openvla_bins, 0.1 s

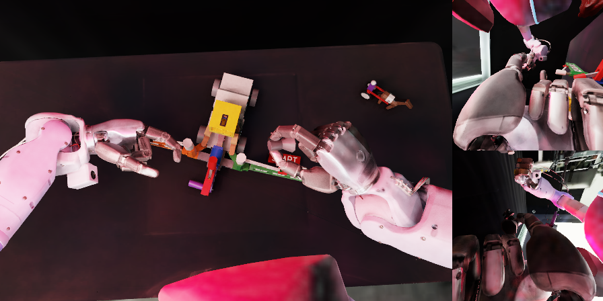R 80 -9 651, -91 -24 34, -6 88 46, 14, tips -48 -78 196, -45 -100 196, -28 -75 101, -8 -76 93, 11 -84 84. L -115 30 723, 76 60 -25, 55 -38 74, 50, tips -53 66 198, -51 126 197, -28 79 97, -7 80 91, 12 87 82. Camera 946, 0 -20 -98

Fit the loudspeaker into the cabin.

123 129 127 130 124 128 0 128 128 128 128 128 128 128 128 128 128 128 128 128 128 128 132 130 127 118 136 123 138 128 128 128 128 128 128 128 128 128 128 128 128 128 128 128
